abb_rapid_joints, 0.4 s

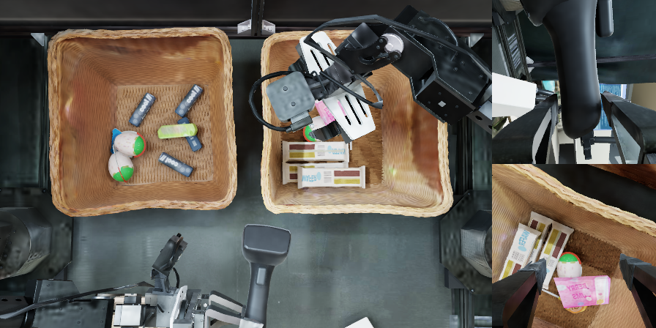R joints -41 13 -9 24 78 -68, 224 -71 205, -22 34 -92, 90 43 -5, 62. L joints -17 -3 48 -25 -47 -72, -83 7 240, -1 -100 -2, -1 -2 100, 37. Camera 115 20 801, 5 0 -100, 1 -100 0
T_ROB_R: MoveAbsJ [-40.9,13.3,-9.0,24.1,78.5,-68.1], vmax, fine, tool0;
T_ROB_R: g_MoveTo 61.6;
T_ROB_L: MoveAbsJ [-17.0,-3.1,47.9,-24.7,-46.5,-71.9], vmax, fine, tool0;
T_ROB_L: g_MoveTo 36.9;

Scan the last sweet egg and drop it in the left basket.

T_ROB_R: MoveAbsJ [-43.9,11.9,-1.4,23.2,77.5,-74.0], vmax, fine, tool0;
T_ROB_R: g_MoveTo 62.0;
T_ROB_L: g_MoveTo 0.0;
